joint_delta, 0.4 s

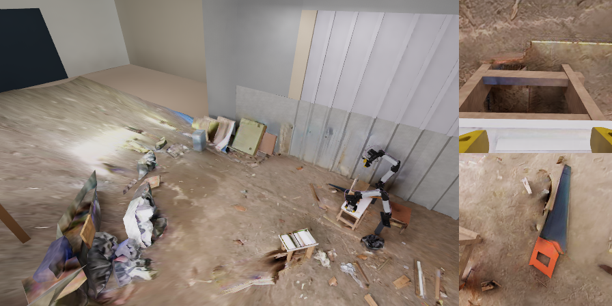R joints -13 78 98 -84 -6 -11, 275 -314 305, 46 -1 -89, -2 -100 0, 94. L joints 10 117 91 -61 -3 -61, 392 337 63, 5 6 -100, 94 -33 2, 59. Camera 1019 2453 2089, 32 -75 -58, -92 -39 0

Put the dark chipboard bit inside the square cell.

R500500500500500500501 L762561378706524799502
